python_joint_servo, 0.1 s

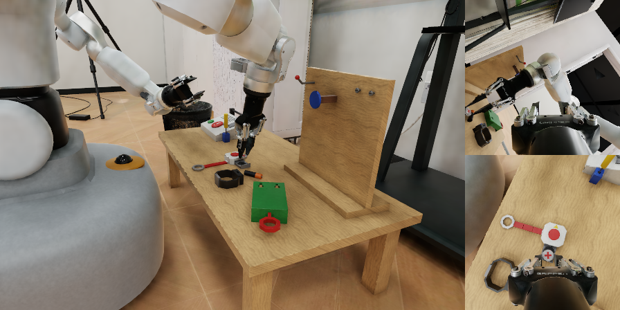R joints -1 66 -53 70 -2 -20 -72, 500 -40 261, -9 21 -97, 93 37 0, 23. L joints 33 -39 45 -73 -106 12 73, 415 77 435, 21 -93 30, -47 18 86, 39. Camera 162 -740 559, 37 85 -36, 92 -40 0
right.servo_j([-0.011, 1.152, -0.929, 1.222, -0.043, -0.351, -1.256])
right.gripper.move(0.023)
left.servo_j([0.569, -0.680, 0.783, -1.280, -1.842, 0.209, 1.280])
left.gripper.move(0.039)

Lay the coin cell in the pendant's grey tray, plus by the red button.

right.servo_j([-0.010, 1.150, -0.930, 1.223, -0.044, -0.356, -1.253])
right.gripper.move(0.018)
left.servo_j([0.567, -0.679, 0.779, -1.282, -1.842, 0.212, 1.277])
left.gripper.move(0.041)
